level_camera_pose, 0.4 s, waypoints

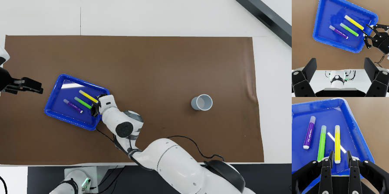R -268 796 63, -59 70 39, 55 0 83, 34. L -405 506 70, 1 99 -14, 100 -1 1, 87. Camera 870, 2 99 10, 100 -3 0
R433699266441570539555500583034 L399627268501599486600499501087

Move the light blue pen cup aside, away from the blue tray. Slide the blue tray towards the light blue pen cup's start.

R480687260460584538571502570034
